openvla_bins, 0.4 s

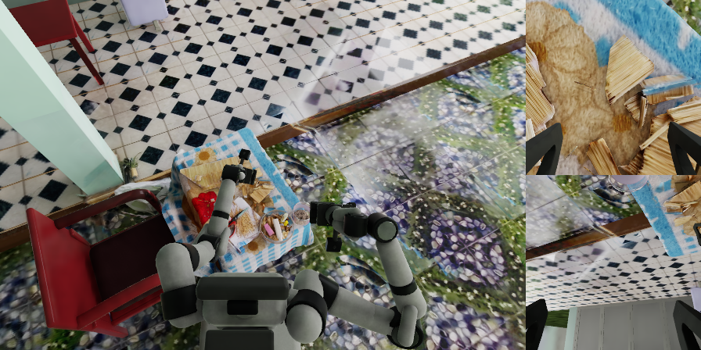R 209 109 948, 0 -9 100, -100 -3 0, 89. L -73 0 1361, 28 4 96, 93 23 -28, 74. Camera 1267, 2 -50 -87

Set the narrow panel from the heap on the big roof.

128 128 128 128 128 128 252 195 149 132 134 117 158 213
